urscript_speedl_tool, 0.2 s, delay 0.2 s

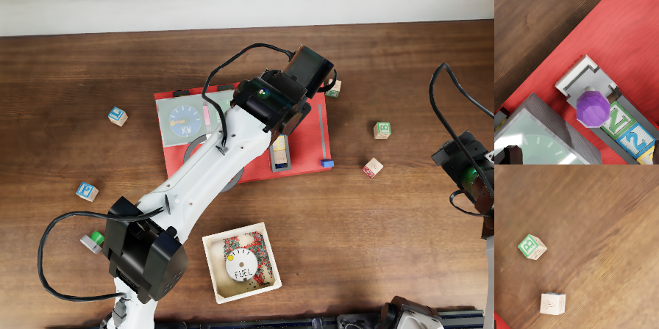R 384 665 254, 20 80 57, 69 30 -66, 88. L 60 688 396, 1 80 60, 81 34 -48, 64. Camera 895, 1 93 36, 100 -1 0

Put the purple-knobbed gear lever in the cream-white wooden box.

speedl(in_tool([0.000, 0.000, 0.000, 0.00, 0.00, 0.00]), a=5) # right
rq_move(28) # right
speedl(in_tool([0.002, 0.004, -0.002, 0.01, 0.03, 0.00]), a=5) # left
rq_move(92) # left
